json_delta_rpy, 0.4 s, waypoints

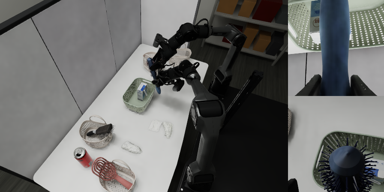R 359 -58 321, 61 28 -74, 24 -96 -17, 78. L 337 -47 215, 67 -7 -74, 15 99 4, 23. Camera 137 558 897, 25 -56 -79, -91 -41 0

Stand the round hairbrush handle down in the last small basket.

{"right": {"position": {"x": 14.0, "y": 6.6, "z": -19.2}, "rotation": {"roll": -0.1, "pitch": 0.2, "yaw": 0.1}, "grip": 0.77}, "left": {"position": {"x": 0.0, "y": 0.0, "z": -0.2}, "rotation": {"roll": 0.0, "pitch": -0.1, "yaw": 0.1}, "grip": 0.00}}
